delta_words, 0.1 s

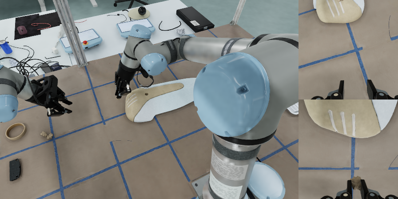R -136 672 553, -34 92 -17, 42 -1 -91, 17. L -344 671 482, 46 87 21, 16 15 -98, 39. Camera 828, 0 79 62, 100 0 0

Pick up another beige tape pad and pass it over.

R right 74 down 32 away 30 tipaway 9 tipright 18 close 17 L left 110 down 43 near 30 tipnear 1 cw 19 tipleft 18 close 1
